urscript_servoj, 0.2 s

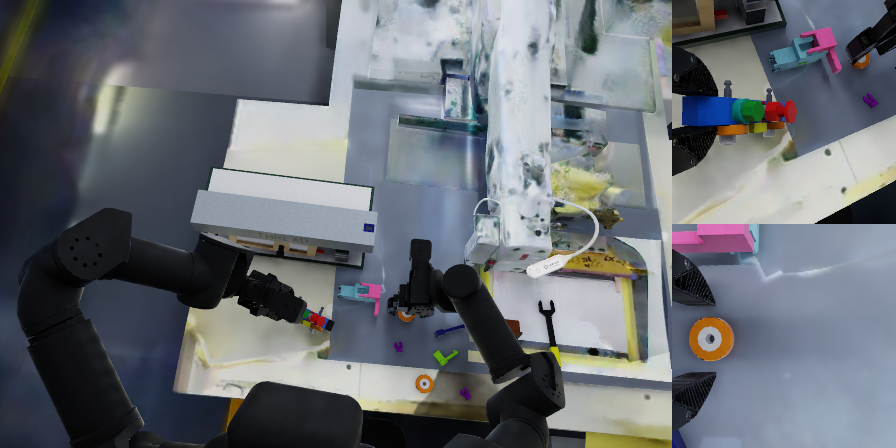R joints -37 -34 48 -75 -115 61 -66, 401 -208 32, 1 0 -100, 0 -100 0, 59. L joints -118 30 -148 -122 54 21 -9, 357 91 167, 8 -32 -95, -93 33 -19, 26. Camera 62 -41 1441, 37 2 -93, 9 -100 1
servoj([-0.6451, -0.5939, 0.8386, -1.3012, -2.0069, 1.0581, -1.1498]) # right
rq_move(111) # right
servoj([-2.0613, 0.5316, -2.5872, -2.1314, 0.9374, 0.3698, -0.1543]) # left
rq_move(192) # left

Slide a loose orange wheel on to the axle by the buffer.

servoj([-0.6482, -0.5818, 0.8483, -1.2739, -1.9729, 1.0567, -1.1163]) # right
rq_move(109) # right
rq_move(255) # left
